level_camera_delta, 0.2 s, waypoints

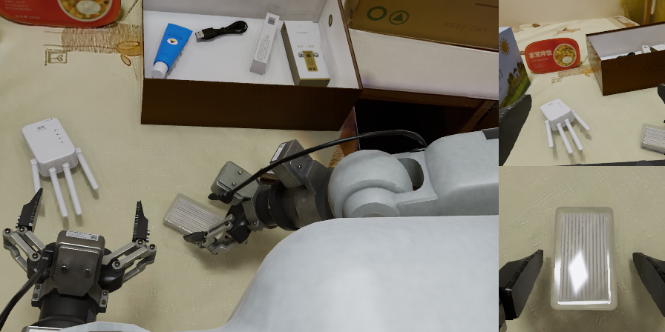R 95 807 403, -52 82 24, 41 0 91, 77. L -49 619 325, 1 25 97, 100 2 -2, 100. Camera 829, 17 84 52, 98 -20 0

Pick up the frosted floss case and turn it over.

R497506499500500500495
